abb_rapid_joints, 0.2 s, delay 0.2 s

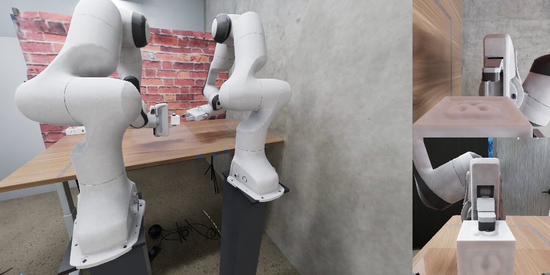R joints -15 26 6 -127 76 97 -107, 499 -135 167, 1 98 -18, 100 -1 -1, 76. L joints -23 34 10 -121 -103 93 109, 506 -62 155, -1 -100 -5, 0 -5 100, 51. Camera -458 138 382, 86 -38 -34, -40 -92 0
T_ROB_R: MoveAbsJ [-15.2,25.7,5.9,-126.9,75.9,97.4,-107.0], vmax, fine, tool0;
T_ROB_R: g_MoveTo 75.9;
T_ROB_L: MoveAbsJ [-22.7,33.6,10.4,-121.4,-103.3,93.2,108.8], vmax, fine, tool0;
T_ROB_L: g_MoveTo 50.7;

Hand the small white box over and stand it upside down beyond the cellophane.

T_ROB_R: MoveAbsJ [-18.1,27.3,3.9,-124.4,71.7,93.4,-106.9], vmax, fine, tool0;
T_ROB_R: g_MoveTo 77.8;
T_ROB_L: MoveAbsJ [-22.4,26.7,16.8,-125.1,-91.4,101.4,104.4], vmax, fine, tool0;
T_ROB_L: g_MoveTo 46.2;
